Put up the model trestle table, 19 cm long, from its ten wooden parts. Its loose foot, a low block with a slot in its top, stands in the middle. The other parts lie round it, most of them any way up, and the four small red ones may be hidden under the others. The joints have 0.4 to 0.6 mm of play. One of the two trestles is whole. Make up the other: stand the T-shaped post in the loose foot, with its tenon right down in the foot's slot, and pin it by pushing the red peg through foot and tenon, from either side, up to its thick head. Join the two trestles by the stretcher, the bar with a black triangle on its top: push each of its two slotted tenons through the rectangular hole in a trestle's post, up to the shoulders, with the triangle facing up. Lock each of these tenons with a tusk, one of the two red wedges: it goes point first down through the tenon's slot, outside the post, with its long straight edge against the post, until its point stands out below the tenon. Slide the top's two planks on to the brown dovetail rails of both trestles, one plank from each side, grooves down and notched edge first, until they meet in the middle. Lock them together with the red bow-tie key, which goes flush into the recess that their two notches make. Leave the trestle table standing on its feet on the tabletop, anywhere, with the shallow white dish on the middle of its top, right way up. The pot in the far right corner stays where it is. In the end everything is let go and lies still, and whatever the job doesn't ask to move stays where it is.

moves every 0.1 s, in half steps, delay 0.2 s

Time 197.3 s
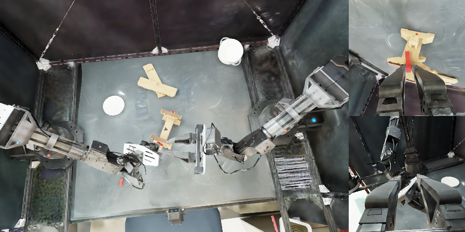C571 R492659277400497508507515599026 L483705288543580541411532531008

L498502502
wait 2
L498504502
L498506502
L495510503498500502493
L495514505497498504493
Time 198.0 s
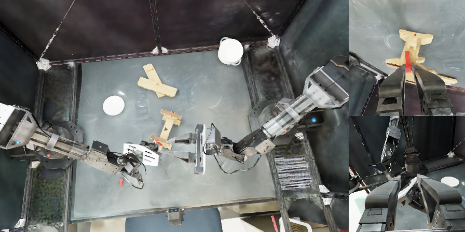C571 R492660277400497508507515599026 L482706288543580541410532531008

L497512504
L500512502
L500512500
L500510502
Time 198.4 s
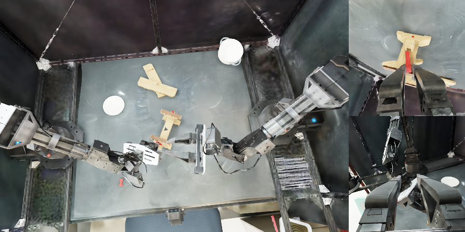C571 R492660277400497508507515599026 L482707288541581541410531530008

L500506502
L498504502
hold
L494504503
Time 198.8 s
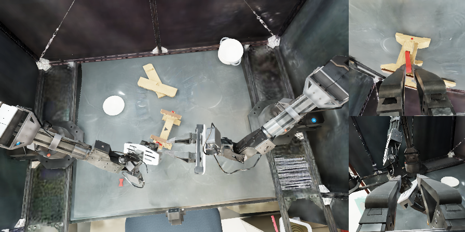C571 R492660277400498508507515599026 L482709288541581541410531530008

L492504503
L492504503
L492504503
L495502503
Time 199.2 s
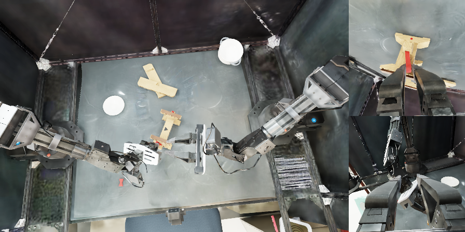C571 R492660277400498508507515599026 L481709289542581541410531531008

L494500503
L494502503
L496500501
L496500501
L496500501
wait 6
L498500502
